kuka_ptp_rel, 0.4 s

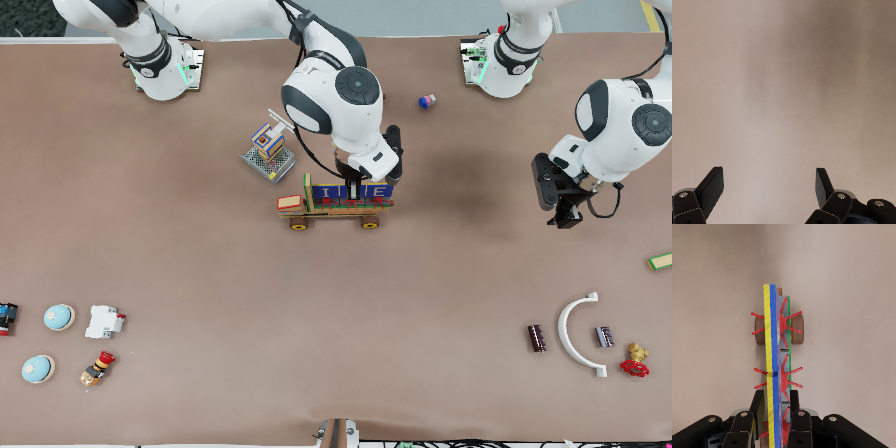R joints 38 40 19 -75 -14 114 -32, 453 55 186, 1 0 -100, 100 2 1, 24. L joints 17 1 -17 -141 1 143 88, 477 534 128, -1 0 -100, -100 -2 1, 78. Camera 861 37 1038, -35 -2 -94, -1 100 -2

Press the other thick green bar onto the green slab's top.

R: PTP_REL {A1 0.05, A2 -0.67, A3 0.20, A4 1.08, A5 0.23, A6 -1.75, A7 -0.12}
R: GRIP(24.1)
L: PTP_REL {A1 -2.72, A2 -1.25, A3 -2.44, A4 -1.25, A5 0.31, A6 0.05, A7 -5.47}
L: GRIP(66.0)
